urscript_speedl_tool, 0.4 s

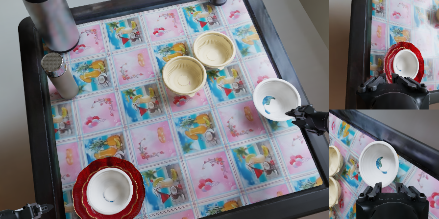R 384 934 363, -26 87 41, 66 47 -59, 33. L -298 874 93, 34 89 31, 88 -42 24, 15. Camera 1038, 0 92 38, 100 0 0

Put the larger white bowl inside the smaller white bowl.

speedl(in_tool([0.053, 0.026, 0.008, 0.00, 0.01, 0.01]), a=5) # right
rq_move(170) # right
speedl(in_tool([0.000, 0.000, 0.000, 0.00, 0.00, 0.00]), a=5) # left
rq_move(218) # left
